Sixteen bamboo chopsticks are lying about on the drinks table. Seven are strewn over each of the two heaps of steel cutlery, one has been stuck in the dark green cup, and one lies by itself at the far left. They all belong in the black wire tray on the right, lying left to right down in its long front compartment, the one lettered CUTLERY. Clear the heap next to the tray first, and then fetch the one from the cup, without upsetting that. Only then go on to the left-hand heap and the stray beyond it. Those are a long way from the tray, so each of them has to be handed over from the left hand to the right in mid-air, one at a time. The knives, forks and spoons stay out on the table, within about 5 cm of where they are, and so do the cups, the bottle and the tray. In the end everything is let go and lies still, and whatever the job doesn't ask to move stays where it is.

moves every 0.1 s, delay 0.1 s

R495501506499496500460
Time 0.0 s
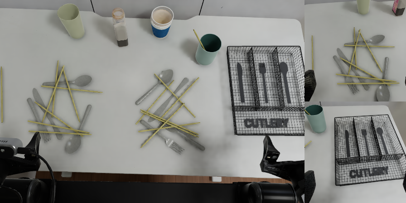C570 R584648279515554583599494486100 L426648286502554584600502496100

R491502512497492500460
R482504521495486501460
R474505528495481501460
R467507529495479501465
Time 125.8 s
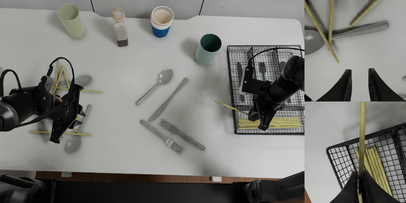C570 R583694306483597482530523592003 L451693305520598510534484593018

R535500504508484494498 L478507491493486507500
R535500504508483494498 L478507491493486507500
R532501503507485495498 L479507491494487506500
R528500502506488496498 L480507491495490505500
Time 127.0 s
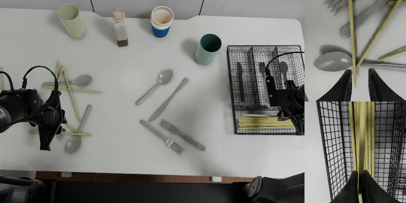C570 R605695306497599490503510599003 L438696299507600501507498600018

R510500504503497499498 L492504497498497502500
R507500504502498499498 L494503498
R504501503 L496503499
R503501503 L496503499
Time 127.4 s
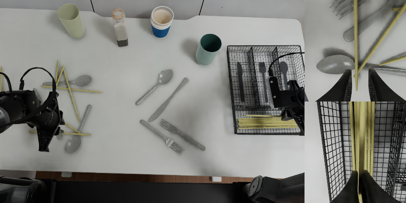C570 R607695306497600492501508600003 L437697298506600501505499600018

R502501503 L496503498
R502501503 L496503499
R502501502 L497502499
L498502499
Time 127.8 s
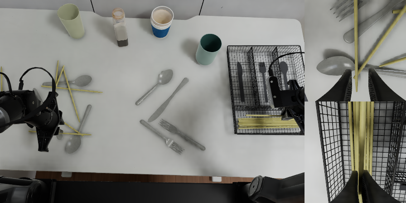C570 R607695307498600492500508600003 L436697298506600501505499600018

L499502499
hold
hold
hold
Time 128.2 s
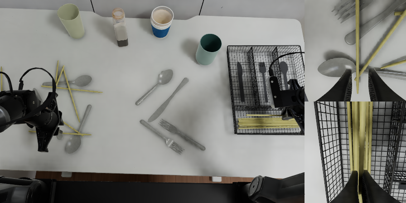C570 R608695307498600493500507600003 L436697298505600500505500600018

hold
R500508499 L500515499500501500500
R500515498 L500530497
R499514498 L500526499
R498521495 L502527504502501499500
R498528494 L503531506503501499500
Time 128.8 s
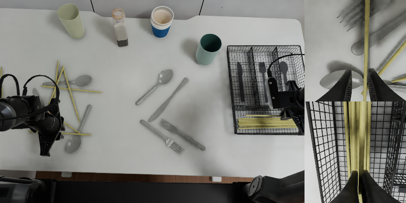C570 R608699308498600494500506600003 L435705296504600496505503600018

R498532493 L502523505
R499531493 L501511506503500499500
R499520495 L501503505
R498510495 L502501503
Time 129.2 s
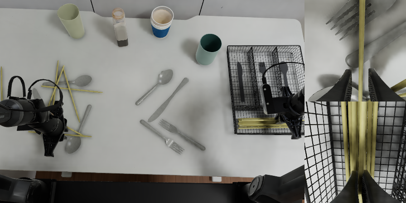C570 R608708306498600493499507600003 L435712296505600497506502600018

R498503496 L502500503
R498502496 L501500502
R498502496 L501500502
R498502496 L501500502
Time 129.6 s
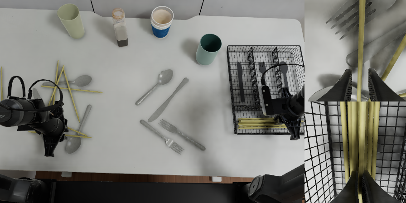C570 R608710306498600494499506600003 L435712296505600497506502600018

R498502496499501500514 L500500501501500500483
R498502496499500500512 L500500501501500500483
R498502496499500500507
R498501496
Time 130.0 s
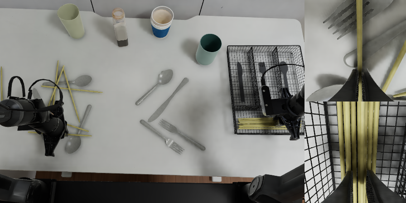C570 R608710306499600494499506600014 L435712297505600498506501600003

hold
hold
R500484502 L500489500
R500469503 L500477500
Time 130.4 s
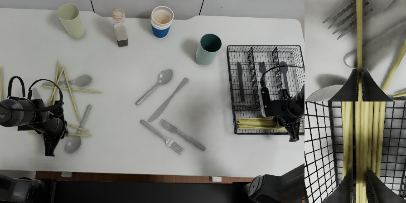C570 R608710305498600493499507600014 L435712297505600499505501600003

R489454505499503501500 L506465503502505498498
R479446509500506502500 L512457505504511497498
R466455508498513504515 L520463509506516495498
R459467506496518506515 L525472510507520494498
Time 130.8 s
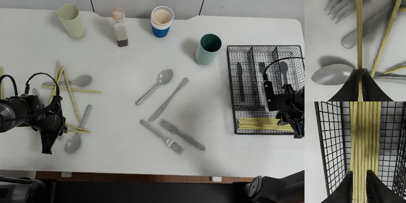C570 R604698305497599489502511599018 L438702298508600502510497599003

R468480506497515506507 L519483508506515496498
R467485506498516506500 L522487509507515495498
R462485507498517506500 L526487511508517493498
R469487507499514505500 L522489511507514494498
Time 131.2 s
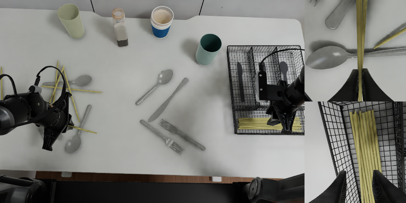C570 R594693305490598484519518597028 L444698300514599506528490596003

R466487507498516506500 L525489513508515494498
R462487508497517507500 L528489514509517493498
R468488508498514506500 L523490513508514495498
R465488507498515506500 L524491515509514494498
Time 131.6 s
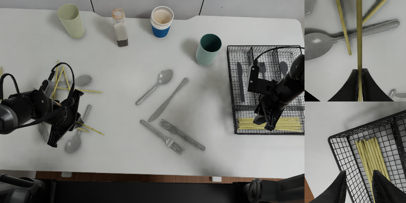C570 R583691305482596481534524591028 L452695302523597508543482588003

R461489507497517507500 L528493516509516493498
R468490506498514506500 L523494514508514495498
R464489506498515507500 L525494514508515494498
R460489506497517507500 L528494515509516494498
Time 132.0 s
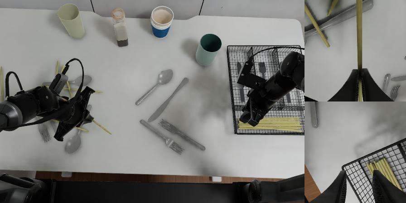C570 R573690306474594480547530583028 L460694305531594511555472579003

R466490505497514506500 L523494513508513495498
R464490503496515507500 L524493514508514494498
R459489503496517508500 L528493515509516493498
R466490502497514507500 L523494513508514495498
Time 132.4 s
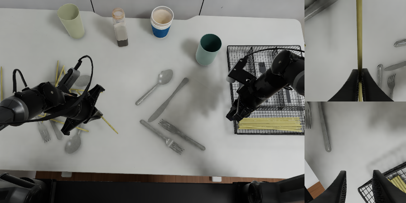C570 R563688307466592481559537572028 L467693309539591513564463568003

R464490503497515507500 L526493512508515494498
R460490505497517507500 L529493513509517493498
R467490506499514506500 L524494511507514494498
R464489506498516507500 L526493512508515494498
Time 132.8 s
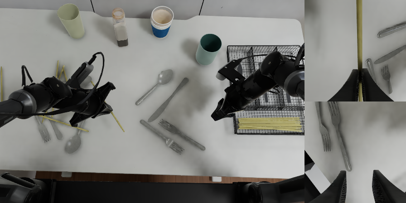C570 R552687306458588481567545559028 L474692312546587514571454553003

R460489506498518508500 L530492511508518493498
R467490506499514506500 L525493508506515494498
R464489507498516507500 L527492508506516493498
R460488507498517507500 L531492508507518492498
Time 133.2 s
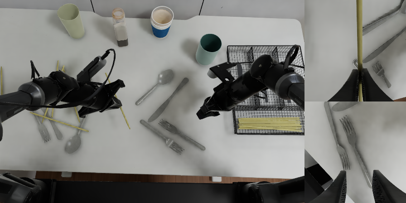C570 R541686307450585484574551544028 L481692316553584512575447538003

R467489506499514506500 L526492506506515493498
R465488507498516507500 L528491507507516493498
R460488507498518508500 L531491508507518492498
R467489506499515507500 L526492507506515493498
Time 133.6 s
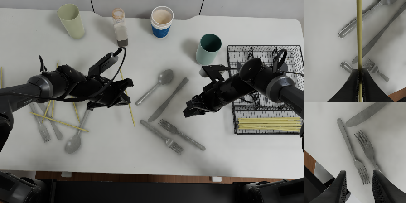C570 R531685307444582488577557529028 L489691319560580509577440522003

R466488507499516507500 L531491508506515493498
R466487507498516507500 L534490508505514493498
R467487507498515507500 L533490508505513494498
R470488506499512506500 L522491504503509495498
